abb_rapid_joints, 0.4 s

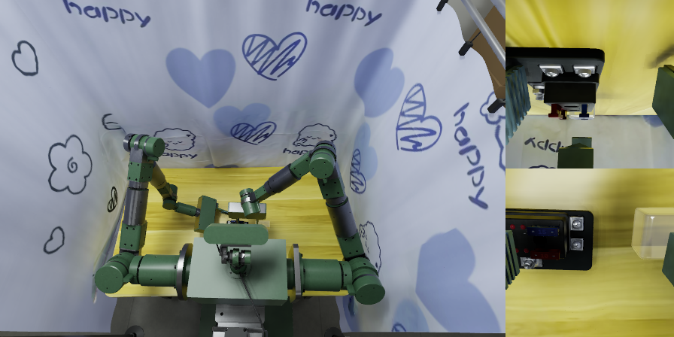R joints -126 -112 162 -113 -44 -43 -74, 270 -7 62, 1 1 -100, -1 -100 -1, 79. L joints -34 98 -107 130 -114 45 11, 280 86 22, 0 -80 -60, 100 0 0, 66. Camera -158 -47 1252, 50 2 -86, 3 -100 -1
T_ROB_R: MoveAbsJ [-126.3,-112.2,162.5,-113.0,-43.5,-43.4,-73.7], vmax, fine, tool0;
T_ROB_R: g_MoveTo 79.1;
T_ROB_L: MoveAbsJ [-34.5,97.8,-107.4,130.5,-114.0,45.3,11.3], vmax, fine, tool0;
T_ROB_L: g_MoveTo 66.2;

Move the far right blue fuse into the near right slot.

T_ROB_R: MoveAbsJ [-126.6,-113.2,162.8,-111.5,-43.2,-44.1,-74.0], vmax, fine, tool0;
T_ROB_R: g_MoveTo 77.8;
T_ROB_L: g_MoveTo 66.5;
